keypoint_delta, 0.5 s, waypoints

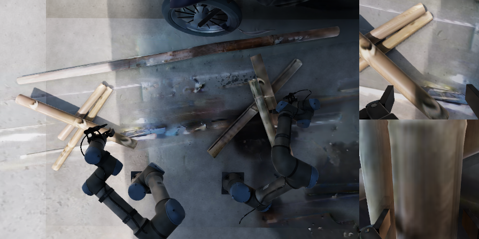R 679 1710 56, -51 86 -7, 79 50 36, 87. L -455 1386 -85, -14 93 34, 94 2 34, 88. Camera 1801, 0 100 -1, 100 0 0

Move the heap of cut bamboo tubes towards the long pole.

R497503501545528520455472479 L386595537476508494513510430
